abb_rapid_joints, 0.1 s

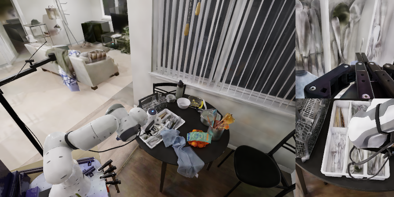R joints 5 73 26 -82 -22 161 15, 633 363 112, 9 31 -95, -30 91 27, 3. Camera 212 -518 1229, 33 72 -61, 91 -41 0
MoveAbsJ [4.5,73.2,25.7,-81.6,-22.3,161.3,14.9], vmax, fine, tool0;
g_MoveTo 3.3;

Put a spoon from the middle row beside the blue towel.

MoveAbsJ [3.6,70.9,26.7,-85.4,-22.3,161.3,15.2], vmax, fine, tool0;
g_MoveTo 0.5;
